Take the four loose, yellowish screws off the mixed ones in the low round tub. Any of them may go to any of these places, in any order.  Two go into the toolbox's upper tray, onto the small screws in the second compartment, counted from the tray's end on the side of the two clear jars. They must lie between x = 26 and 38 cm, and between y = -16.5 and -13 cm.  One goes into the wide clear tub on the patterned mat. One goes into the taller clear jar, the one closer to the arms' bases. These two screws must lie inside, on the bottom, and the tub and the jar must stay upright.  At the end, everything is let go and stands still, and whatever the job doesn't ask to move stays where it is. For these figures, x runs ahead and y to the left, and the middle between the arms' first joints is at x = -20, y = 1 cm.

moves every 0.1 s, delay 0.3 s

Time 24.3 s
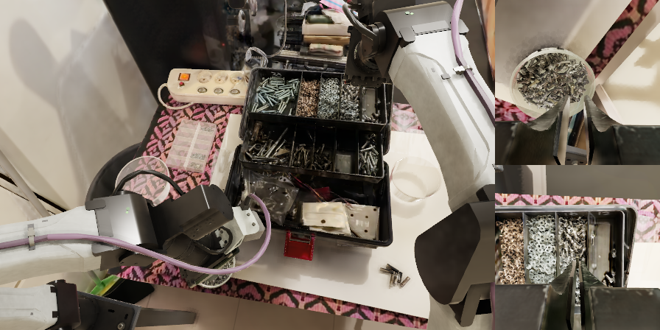C562 R539618354511574566599500483004 L462647265537593496543480412016

R497525503495500499500 L505502502
R497525503495499499500 L505502502
R497523503495499499500 L503502501
R497514502497499500500 L501502501
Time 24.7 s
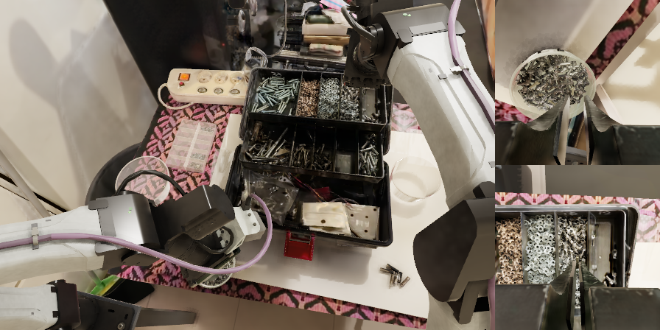C562 R539620355512575565598500483004 L462647266538593497542480412016

R497503501 L500502500
R498495500 L498503499
R498493500 L498503498
R499493500 L497503499
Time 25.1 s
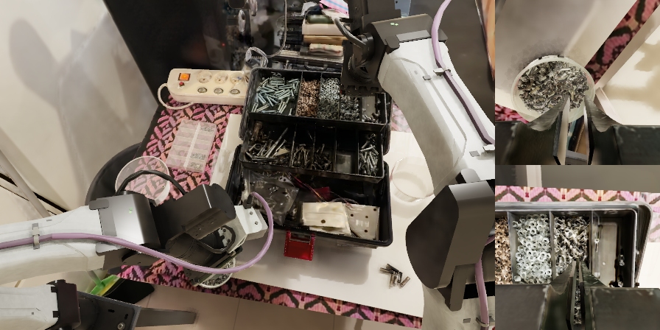C562 R539627355512578561599498483004 L464647266540592498542480412016

R500493500 L497503498
R500494501 L497502499
R500494500 L498501499
R499494500
